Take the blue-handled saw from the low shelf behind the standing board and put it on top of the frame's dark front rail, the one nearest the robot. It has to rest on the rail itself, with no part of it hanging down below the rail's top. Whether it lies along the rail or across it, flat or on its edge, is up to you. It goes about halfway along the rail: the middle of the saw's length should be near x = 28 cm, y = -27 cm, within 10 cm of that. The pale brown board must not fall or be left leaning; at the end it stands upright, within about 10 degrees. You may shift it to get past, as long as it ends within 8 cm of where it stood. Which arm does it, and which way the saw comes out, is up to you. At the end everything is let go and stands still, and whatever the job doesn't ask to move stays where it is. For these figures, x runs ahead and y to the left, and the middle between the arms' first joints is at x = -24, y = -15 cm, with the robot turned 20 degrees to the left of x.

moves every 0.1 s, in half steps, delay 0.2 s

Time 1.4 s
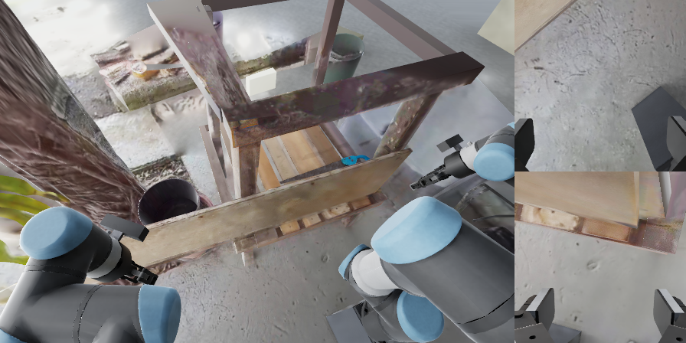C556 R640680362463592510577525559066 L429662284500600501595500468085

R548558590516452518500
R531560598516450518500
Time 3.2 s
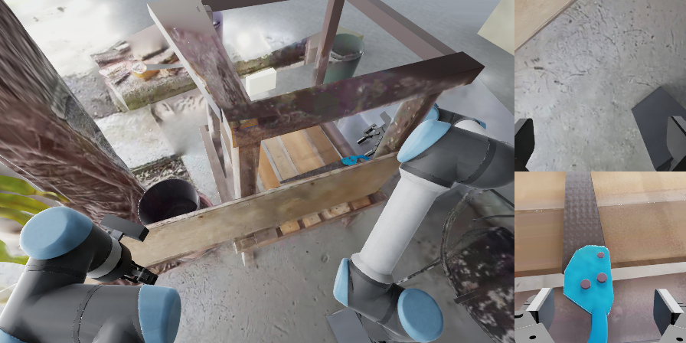C556 R620719430433573486479499598066 L429662284500600501595500468085

R498504497
R498504497
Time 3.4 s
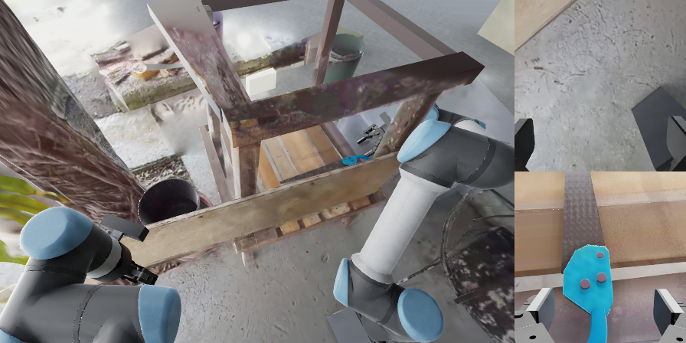C556 R620720430433573486479500598066 L429662284500600501595500468085

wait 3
R494514490500502500500
R488526484499504498500
R479538477
R478538478499504498500
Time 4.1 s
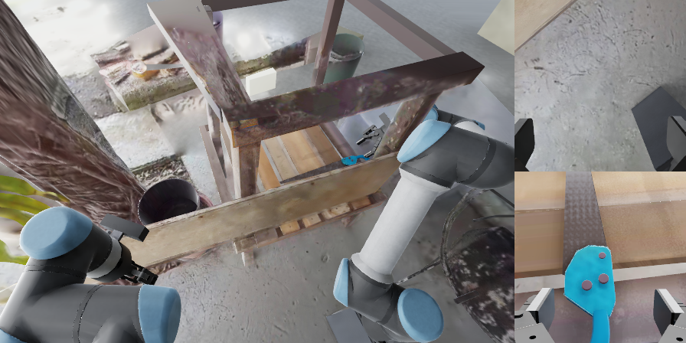C556 R619722428433573486480500598066 L429662284500600501595500468085

R471536483
R469530488
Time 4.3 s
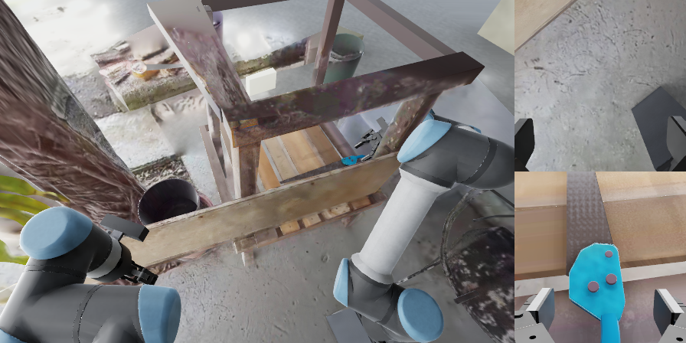C556 R617727426433573486481501598066 L429662284500600501595500468085

R469522495
R474520495
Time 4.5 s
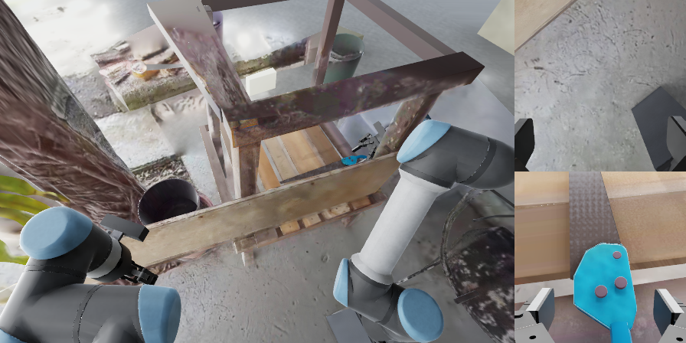C556 R615729425433573487481501598066 L429662284500600501595500468085

R479516496
R484514496
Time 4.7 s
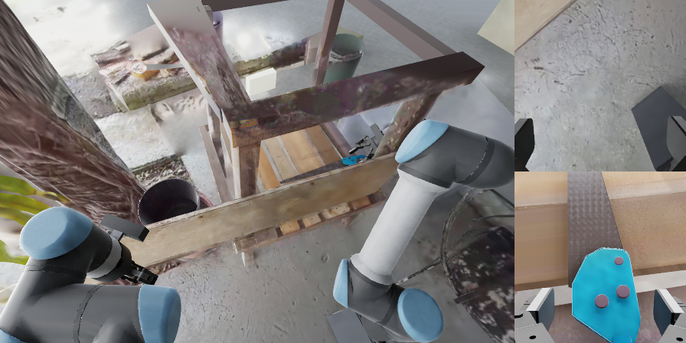C556 R612732425433573487481501598066 L429662284500600501595500468085

R490508499
R496504500
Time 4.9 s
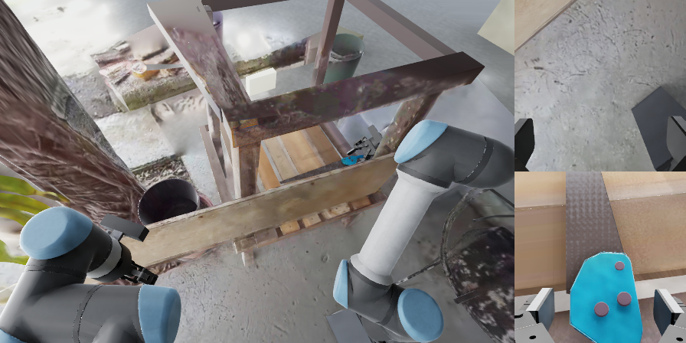C556 R611733424433573487481501598066 L429662284500600501595500468085

R498500501
hold
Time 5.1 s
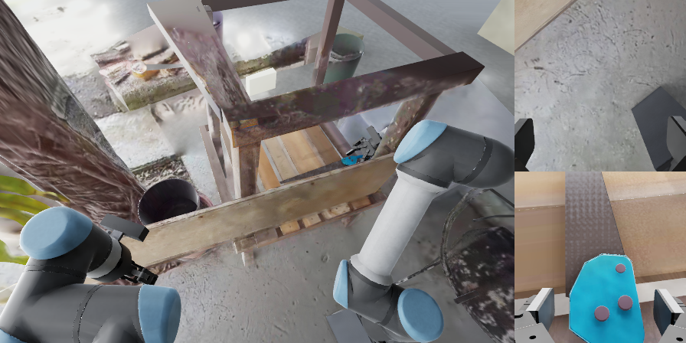C556 R610733424433573487481501598066 L429662284500600501595500468085

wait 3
R498500501500500500460
R500500500500500500460
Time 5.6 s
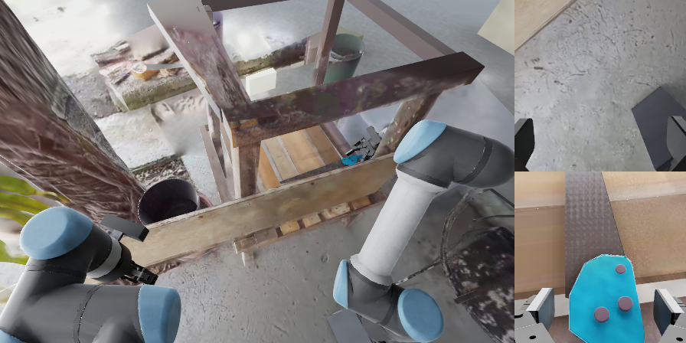C556 R610733424433573487481501598065 L429662284500600501595500468085

R500498500500500500460
R500498500500500500460
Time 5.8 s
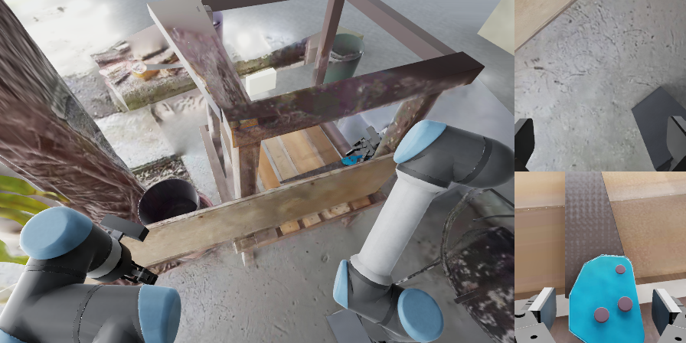C556 R610733424433573487481501598048 L429662284500600501595500468085

R500498500500500500460
R500498500500500500460
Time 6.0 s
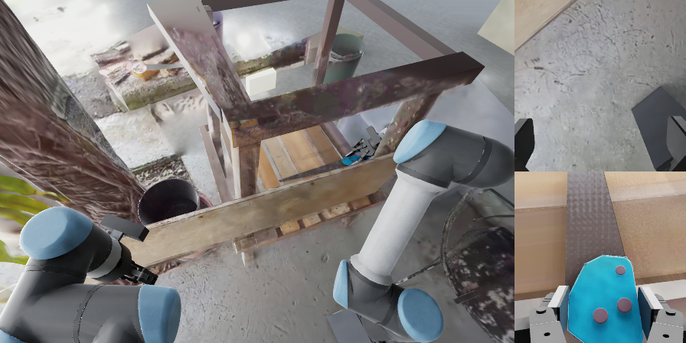C556 R610733424433573487481501598045 L429662284500600501595500468085

R505484504500500500460
R508472509
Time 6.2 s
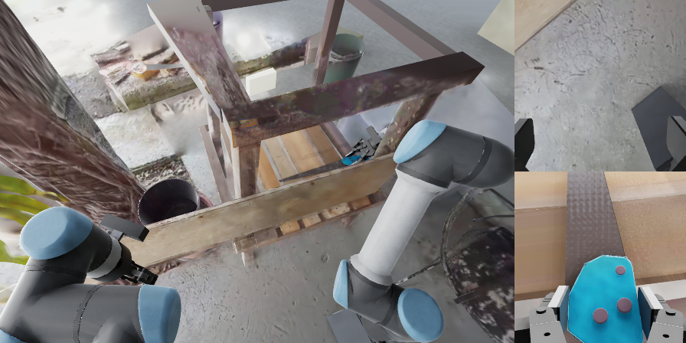C556 R610733424433573487481501598045 L429662284500600501595500468085

R514458515
R517454516
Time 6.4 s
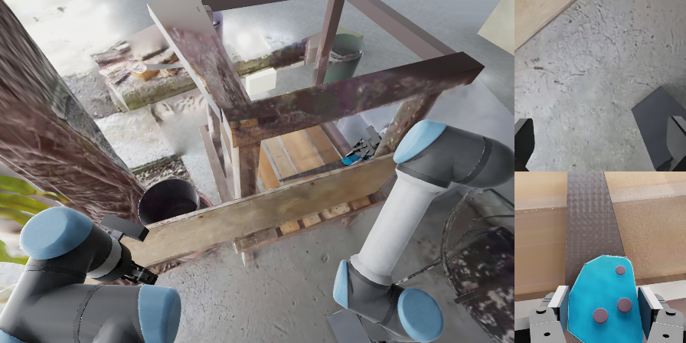C556 R610731425433573486481501598045 L429662284500600501595500468085

R513464511
R508480505
